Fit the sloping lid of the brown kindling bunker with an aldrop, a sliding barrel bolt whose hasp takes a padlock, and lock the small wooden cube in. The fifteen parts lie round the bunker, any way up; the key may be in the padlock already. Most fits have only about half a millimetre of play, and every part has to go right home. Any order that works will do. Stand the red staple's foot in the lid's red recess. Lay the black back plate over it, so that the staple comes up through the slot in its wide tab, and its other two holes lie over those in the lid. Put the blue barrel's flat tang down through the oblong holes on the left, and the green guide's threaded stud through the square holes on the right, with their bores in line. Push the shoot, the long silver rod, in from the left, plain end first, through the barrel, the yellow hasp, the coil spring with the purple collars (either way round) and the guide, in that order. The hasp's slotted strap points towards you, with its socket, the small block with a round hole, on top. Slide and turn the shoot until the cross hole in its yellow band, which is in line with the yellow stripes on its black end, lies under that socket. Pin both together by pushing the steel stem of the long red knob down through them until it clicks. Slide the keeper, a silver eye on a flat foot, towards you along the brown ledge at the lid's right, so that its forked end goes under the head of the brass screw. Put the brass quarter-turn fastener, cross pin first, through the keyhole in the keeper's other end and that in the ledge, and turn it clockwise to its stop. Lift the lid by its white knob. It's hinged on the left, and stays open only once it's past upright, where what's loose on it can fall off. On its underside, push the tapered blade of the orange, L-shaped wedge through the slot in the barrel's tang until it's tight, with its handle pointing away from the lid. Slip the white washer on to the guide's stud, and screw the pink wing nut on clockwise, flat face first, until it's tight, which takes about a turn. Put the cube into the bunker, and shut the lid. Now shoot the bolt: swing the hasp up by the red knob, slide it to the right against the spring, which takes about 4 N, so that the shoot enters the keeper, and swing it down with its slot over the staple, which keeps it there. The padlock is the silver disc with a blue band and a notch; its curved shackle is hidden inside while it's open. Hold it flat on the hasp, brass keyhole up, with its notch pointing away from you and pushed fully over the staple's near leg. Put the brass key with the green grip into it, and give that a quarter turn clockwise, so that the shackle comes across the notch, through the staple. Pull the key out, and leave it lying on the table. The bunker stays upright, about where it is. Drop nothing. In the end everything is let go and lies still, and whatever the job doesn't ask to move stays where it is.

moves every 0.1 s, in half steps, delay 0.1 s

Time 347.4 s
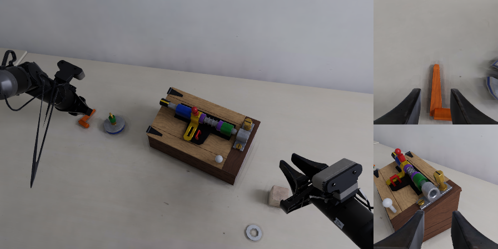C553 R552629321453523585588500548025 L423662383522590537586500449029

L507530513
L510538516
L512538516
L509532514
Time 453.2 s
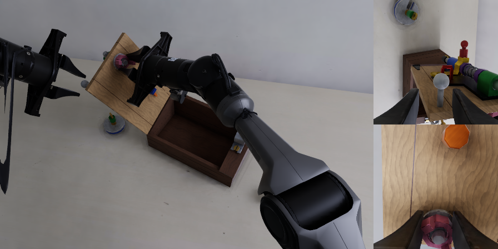C553 R466605368425535556457539419027 L442607354544580541531444577033

R493480495485506517490
R493478495491504514490
R493480495491504514490
R493478495491504514490
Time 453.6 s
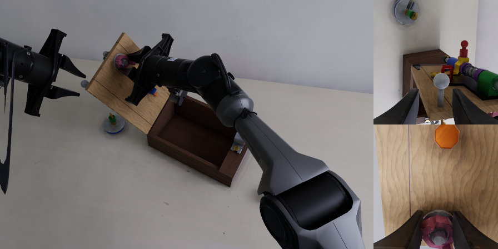C553 R466605368425535556455536418027 L442607354544580541531444577033

R491480496491504514490
R493480495492504512490
R493480495494502511490
R493482495498502509490
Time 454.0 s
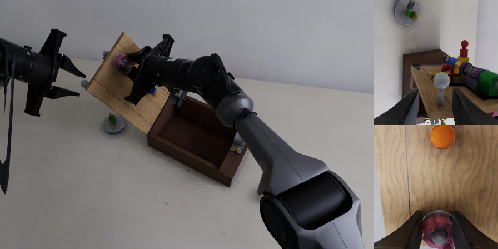C553 R466605368425535556452530418027 L442607354544580541531444577033

R493482495
R493482495
R495480495
R495482495
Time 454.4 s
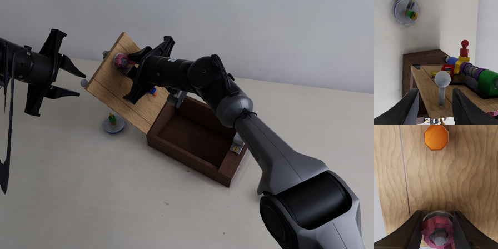C553 R466605368425534556451528418028 L442607354544580541531444577033

R495482495
R495482495
R495482495
R500490498502500500490
R505500503500502500490
R505498503500502500526
R503498503500500500526
R502496502505498497520
R511506504529490473500
R527520513537490461500
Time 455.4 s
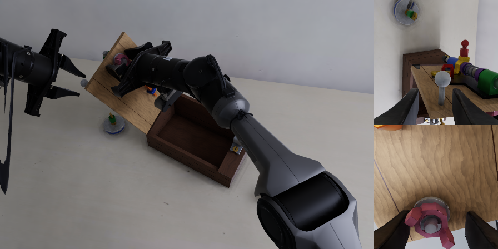C553 R462602367422529556443503418052 L442607354544580541531444577033

R530524514538490459500
R530524514536490460500
R533518503533490464500
R540510496529492471500
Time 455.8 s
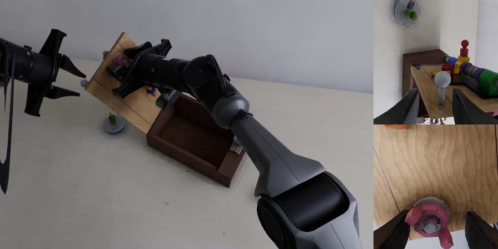C553 R463603367423532556445513417052 L442607354544580541531444577033

R544502486524494477500
R541496481521494481500
R539494479519494484500
R535496482519492484500
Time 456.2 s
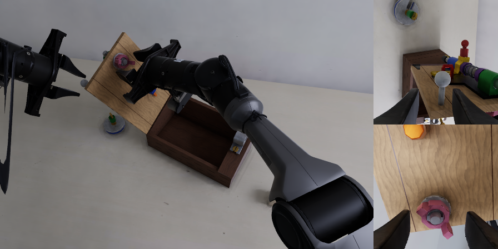C553 R469602363424533556446516418052 L442607354544580541531444577033

R525500491519492484500
R516504499519494484500
R509508502519494484500
R507510503519494484500
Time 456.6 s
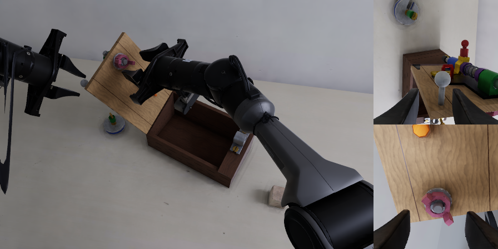C553 R472600362424533557446516418052 L442607354544580541531444577033

R507508503519494484500
R507508503519492484500
R507506503517494486500
R505504503514494489500
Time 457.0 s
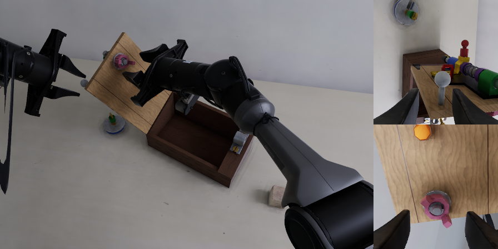C553 R472601362424533557447521418052 L442607354544580541531444577033

R503504503510496492500
R502502502507498494500
R500500500505498495500
hold
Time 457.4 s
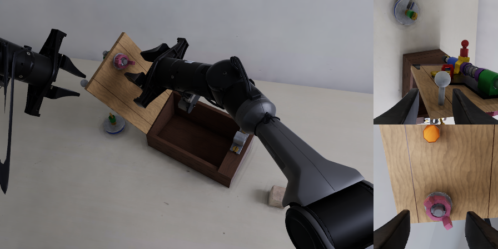C553 R473601362425533557449526418052 L442607354544580541531444577033

hold
hold
R509518504501502494479
R518536506502502489479
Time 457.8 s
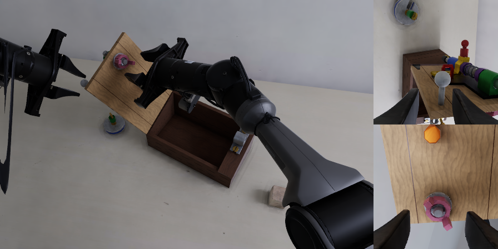C553 R473602362425534557450526418042 L442607354544580541531444577033

R527556511501504485489
R533566511501504484500
R530562516501506484500
R526560517501506485500
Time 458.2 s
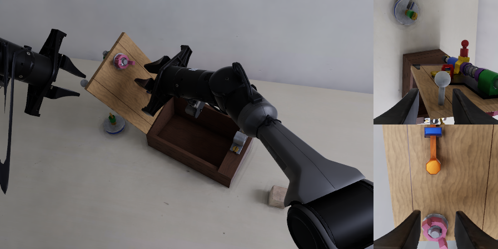C553 R477610363428539557453532418032 L442607354544580541531444577033

R520554516499506488500
R519552514499506488500
R513538512499506494500
R510526508499504496500
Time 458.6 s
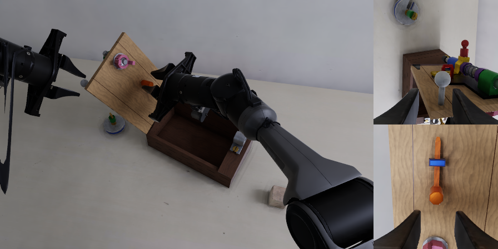C553 R479616364431543558453535419032 L442607354544580541531444577033

R506518507
R506514507
R506514507
R504514507
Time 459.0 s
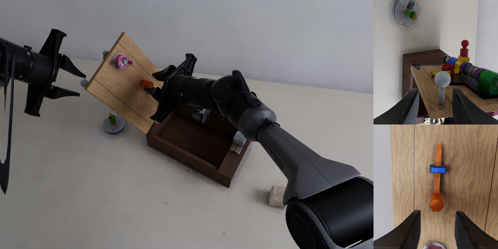C553 R479616364431543558453536419031 L442607354544580541531444577033

R503512505
R503506503
hold
hold
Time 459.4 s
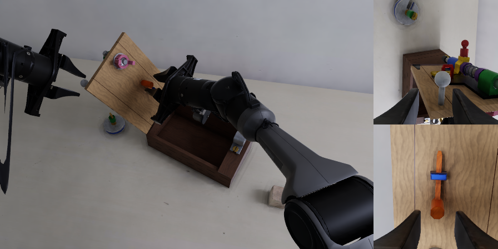C553 R480618365432543559452535419031 L442607354544580541531444577033

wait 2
R489506506
R476512513
R471512518
R470508521
R474500512
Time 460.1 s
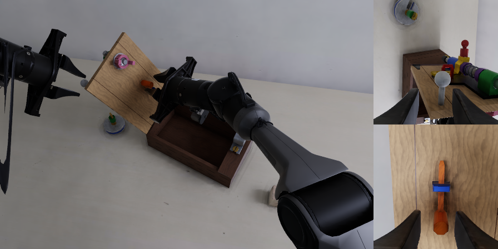C553 R478621368433544560451533420031 L442607354544580541531444577033

R480494504
R485492499504498499469
R487490497504498499469
R487490497504498499483
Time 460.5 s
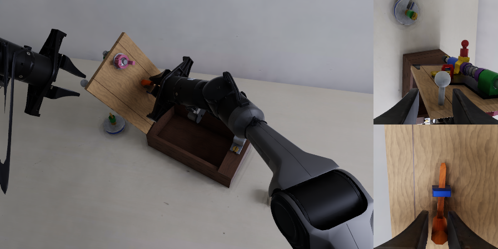C553 R477622369433544559451533420013 L442607354544580541531444577033

R489490498502498500488
R491490498502498500488
R491490498502498500488
R491492498
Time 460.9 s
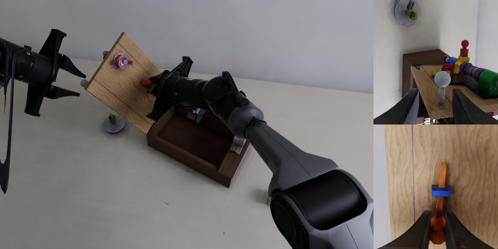C553 R477622369433545559451533420013 L442607354544580541531444577033

R491492498
R491492498
R491492498
R491492498
R491492498
R491492498
R491492498
R491492498
R491492498
R491492498
R491492498
R491492498
R496494501500496502490
R503498503500492500490
R498502500502500502490
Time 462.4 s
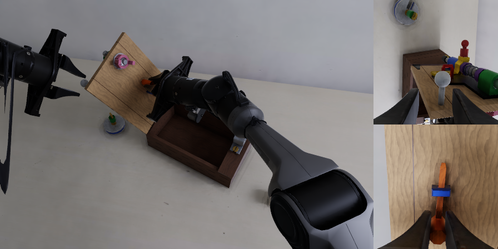C553 R477622369432545558452533419013 L442607354544580541531444577033

R495506495507508503490
R497508495508512500490
R497512497506510499490
R502510502498502498490
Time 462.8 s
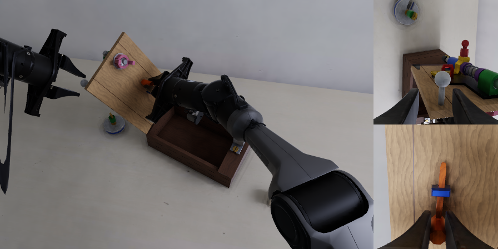C553 R477622369434542563449536422013 L442607354544580541531444577033

R508510507493494497490
R506510509491492496490
R506510509491490496490
R508510509493496497490
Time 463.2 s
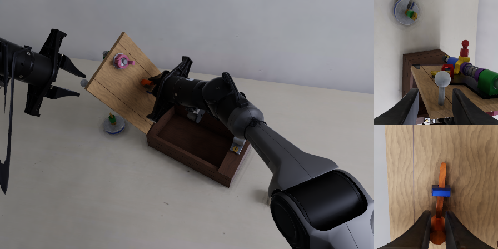C553 R477622369432545558453534419013 L442607354544580541531444577033

R508510507
R506510507
R506510507
R506510507
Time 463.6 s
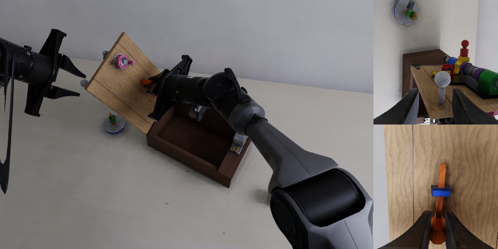C553 R477622369432546557454533418013 L442607354544580541531444577033

R506512507
R506512507
R506510507
R506510507
R506510507
R506510507
R506512507
R506510507
R500506502500500500490
R495502497
R495502497500500500514
R496504499500500500512
R498504498500500500508
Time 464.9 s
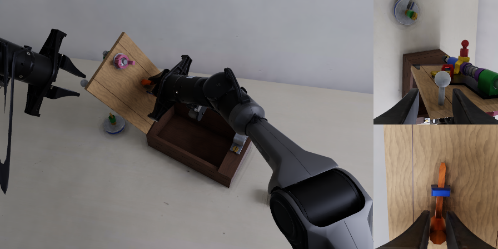C553 R476621369432546557455534418024 L442607354544580541531444577033

R506506501
R511510504
R513510503
R525502493
R537494484
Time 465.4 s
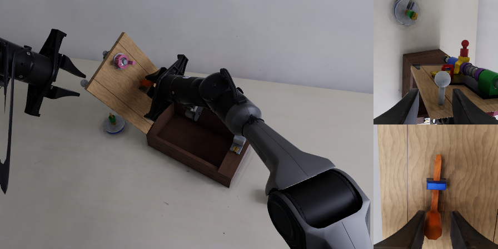C553 R475622368431546556455534418024 L442607354544580541531444577033

R542486479
R540478477
R527482482
R516490488
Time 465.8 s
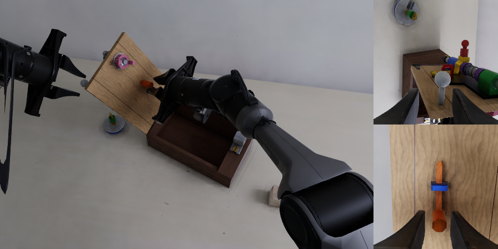C553 R481620366432546558454535418024 L442607354544580541531444577033

R509496492
R507498492
R507496494
R507496494
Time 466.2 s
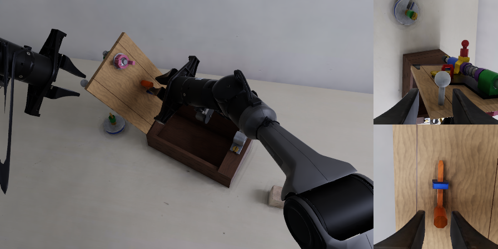C553 R481620366432546558454534418024 L442607354544580541531444577033

R505496495
R503498495
hold
hold
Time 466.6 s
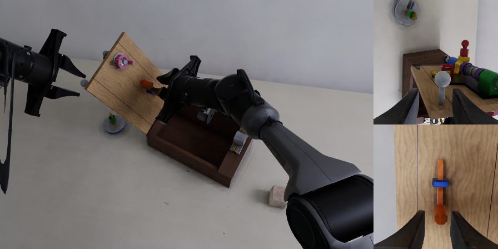C553 R482619365432546557454534418024 L442607354544580541531444577033

hold
hold
R516478490501500496500
R532454479505498493500
R567464467523486462500
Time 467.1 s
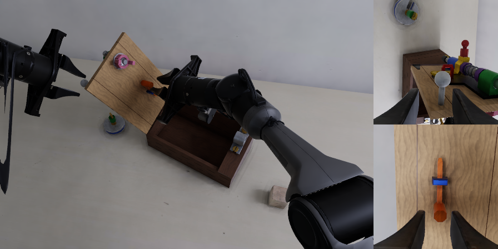C553 R484616364432546557455535418024 L442607354544580541531444577033

R594488461539472432500
R616538451541460405533
R631572441536454392533
R638594430526448390520
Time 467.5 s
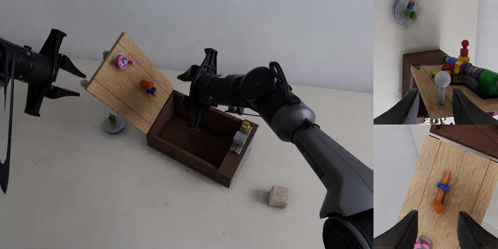C553 R500617355444561555491562422054 L442607354544580541531444577033

R641598425518444392500
R644596418511440397500
R645590412504440403500
R643586406496438407500
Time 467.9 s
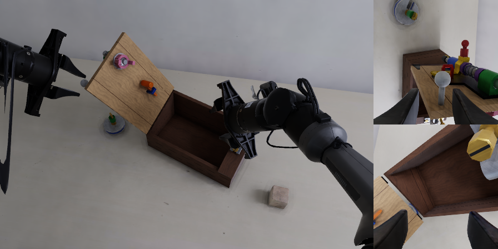C553 R523632341468583546549556433056 L442607354544580541531444577033

R643584402491436410500
R634582398483436420500
R627582395476440427500
R600582411474450444500
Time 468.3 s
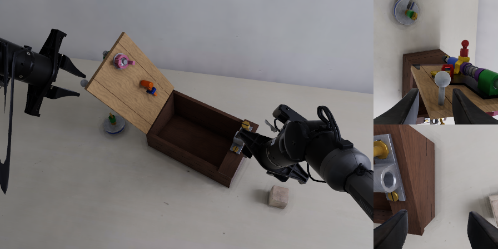C553 R545646323495595531587520454056 L442607354544580541531444577033

R577582430477462458500
R544568466487476476500
R523562493495486487500
R508540509501492494500
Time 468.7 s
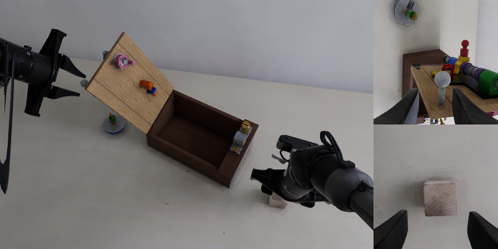C553 R555657313507598520594500467056 L442607354544580541531444577033

R503524512
R502512510
R502508508
R501508506
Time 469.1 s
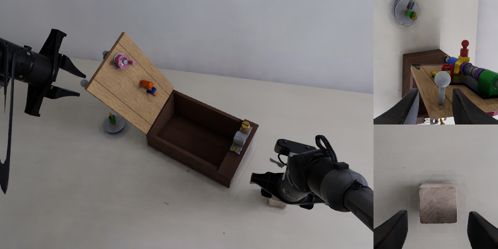C553 R555659314508598521595499469056 L442607354544580541531444577033

R501508506
R501508506
R501506504
R498502502
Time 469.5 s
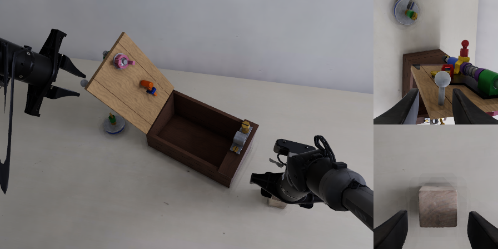C553 R555660315508597521595499470056 L442607354544580541531444577033

R500500500
hold
hold
R498516502500498502500
R499532506498496502500
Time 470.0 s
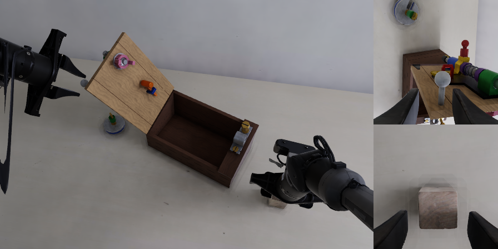C553 R555660315508597522595499470056 L442607354544580541531444577033

R502542508
R502542508498496500500
R502536508
R504532507
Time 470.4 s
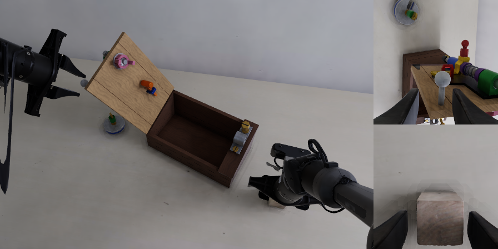C553 R555667316507598521596499472056 L442607354544580541531444577033

R503520505
R503510503
R502504502502500500460
R502502502502500500460
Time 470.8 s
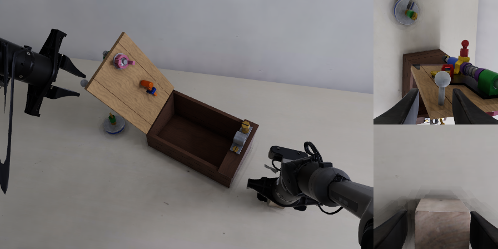C553 R555670317507598521596499473043 L442607354544580541531444577033

R502500500500500500460
R502500500500500500464
R502500500500500500464
R502500500500502502464
